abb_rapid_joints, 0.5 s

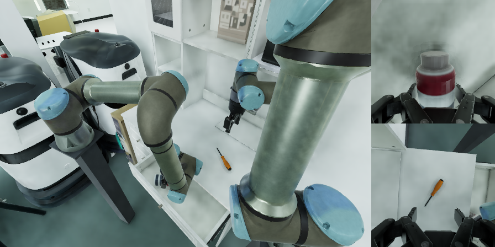R joints 110 -77 128 -142 -90 306, 369 -168 268, 0 0 -100, -97 26 0, 75. L joints 4 -13 90 24 93 -15, 148 111 -100, -7 20 -98, -93 -36 0, 75. Camera -261 -226 870, 65 31 -70, 43 -90 0
T_ROB_R: MoveAbsJ [109.9,-76.9,127.9,-141.6,-90.0,305.7], vmax, fine, tool0;
T_ROB_R: g_MoveTo 75.1;
T_ROB_L: MoveAbsJ [4.3,-13.2,90.4,24.5,93.1,-15.4], vmax, fine, tool0;
T_ROB_L: g_MoveTo 74.5;

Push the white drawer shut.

T_ROB_R: g_MoveTo 74.8;
T_ROB_L: MoveAbsJ [4.3,-16.3,92.6,25.4,93.1,-15.4], vmax, fine, tool0;
T_ROB_L: g_MoveTo 74.7;
